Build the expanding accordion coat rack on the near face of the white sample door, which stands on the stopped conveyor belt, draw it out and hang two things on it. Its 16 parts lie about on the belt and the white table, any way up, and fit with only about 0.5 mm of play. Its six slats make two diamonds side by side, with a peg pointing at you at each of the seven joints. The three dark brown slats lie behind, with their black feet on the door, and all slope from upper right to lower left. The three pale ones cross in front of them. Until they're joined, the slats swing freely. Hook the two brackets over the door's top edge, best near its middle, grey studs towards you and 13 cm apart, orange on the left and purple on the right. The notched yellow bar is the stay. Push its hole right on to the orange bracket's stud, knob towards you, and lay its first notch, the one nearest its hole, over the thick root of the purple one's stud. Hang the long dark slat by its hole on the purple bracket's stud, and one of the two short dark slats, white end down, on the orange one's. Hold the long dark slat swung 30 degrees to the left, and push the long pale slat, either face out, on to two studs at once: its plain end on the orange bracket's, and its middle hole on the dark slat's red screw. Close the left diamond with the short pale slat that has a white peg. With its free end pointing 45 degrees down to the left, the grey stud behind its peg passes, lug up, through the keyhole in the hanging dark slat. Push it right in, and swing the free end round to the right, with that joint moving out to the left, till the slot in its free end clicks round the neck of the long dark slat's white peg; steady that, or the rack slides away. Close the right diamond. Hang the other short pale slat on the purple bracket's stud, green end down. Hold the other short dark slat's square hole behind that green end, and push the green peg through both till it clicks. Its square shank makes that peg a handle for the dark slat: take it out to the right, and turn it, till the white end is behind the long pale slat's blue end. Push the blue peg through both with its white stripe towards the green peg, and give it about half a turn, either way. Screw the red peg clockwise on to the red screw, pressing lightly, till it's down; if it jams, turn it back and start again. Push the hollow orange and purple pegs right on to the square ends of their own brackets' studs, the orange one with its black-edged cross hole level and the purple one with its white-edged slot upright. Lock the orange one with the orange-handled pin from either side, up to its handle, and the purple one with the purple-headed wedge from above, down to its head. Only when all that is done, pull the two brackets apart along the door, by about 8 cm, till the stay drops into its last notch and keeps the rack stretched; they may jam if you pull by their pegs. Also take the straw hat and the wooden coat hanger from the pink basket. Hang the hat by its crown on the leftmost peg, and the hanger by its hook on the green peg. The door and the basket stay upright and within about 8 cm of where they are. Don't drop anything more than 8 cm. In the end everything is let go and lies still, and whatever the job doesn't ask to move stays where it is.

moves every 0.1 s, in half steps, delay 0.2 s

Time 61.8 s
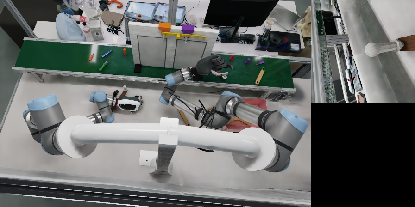C566 R611783428571479433567491574031 L469902434525581553591500458049

L503500497
hold
L502500500500500500460
L502500500500500502460
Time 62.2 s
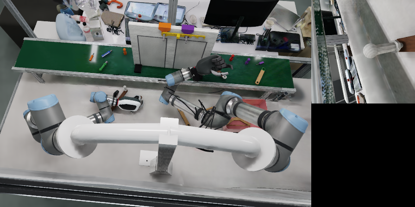C566 R611783428571479433567491574031 L469902433525581553591499458049

L500500500500500502475
L498500500500500500482
L500498500502500500481
L500500500500500500481
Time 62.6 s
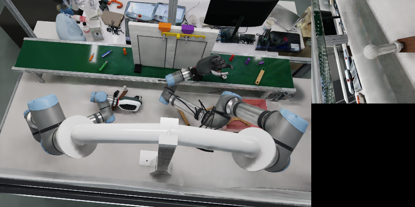C566 R611783428571479433567491574031 L469902433525581553590500457025

hold
hold
hold
hold
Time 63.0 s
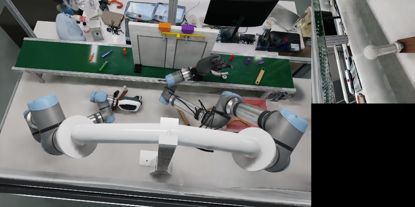C566 R611783428571479433567491574031 L470902433525581553590500457025

R500500500500500500510 L500488502
R500500500500500500510 L500474502
R500500500500500500507 L500446502
L500428500502500499490
L506400499511498496490
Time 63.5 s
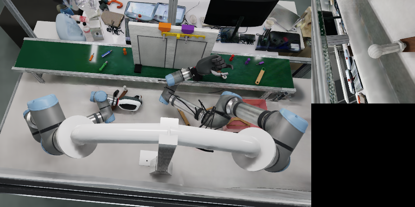C566 R611783428571479433567491574036 L469898433525581553590500457025

L515386499520498494490
L519364505533496491490
L522356509540494489490
L524348512544492486490
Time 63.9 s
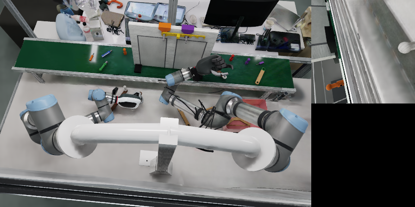C566 R611783428571479433567491574036 L472879434527574562591502459025

L526350510545492484490
L528352513547494484490
L530352513549492483490
R498522491510494509500 L533352516551492485490
